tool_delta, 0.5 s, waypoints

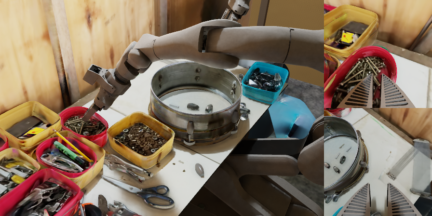R 241 665 1346, -39 92 -7, -15 0 99, 41. L -268 815 1002, -58 80 13, 22 0 97, 18. Camera 881, 0 61 79, 100 0 0

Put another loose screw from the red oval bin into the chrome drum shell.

R500500500500500500501 L495500508500501499501
